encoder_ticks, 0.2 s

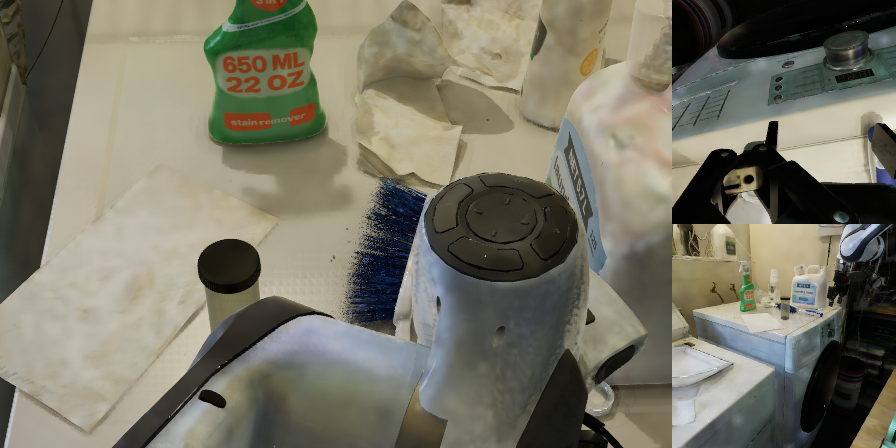R joints -8 -16 -10 -142 -6 138 -8, 464 -157 69, 15 -10 -98, 11 99 -9, 71. Camera 83 -93 756, 66 9 -74, 15 -99 1
1954,1867,1939,433,1979,3615,1954,71

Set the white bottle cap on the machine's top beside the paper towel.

1958,1933,1900,487,2038,3681,1894,63
